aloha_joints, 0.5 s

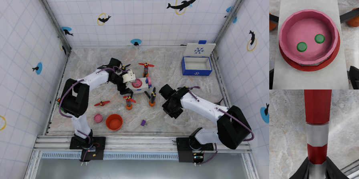R joints 40 77 46 -56 -1 85, 165 -170 62, 4 3 -100, -71 -70 -5, 20. L joints -23 105 70 -33 33 53, 339 65 88, 9 -63 -77, -99 -14 0, 91. Camera -172 14 950, 49 2 -87, 1 -100 -2
[-0.406, 1.836, 1.224, -0.570, 0.581, 0.932, 0.99, 0.690, 1.346, 0.800, -0.972, -0.017, 1.477, 0.21]

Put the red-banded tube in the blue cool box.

[-0.333, 1.756, 1.282, -0.745, 0.611, 0.975, 1.00, 0.588, 1.216, 0.782, -1.002, -0.007, 0.932, 0.00]
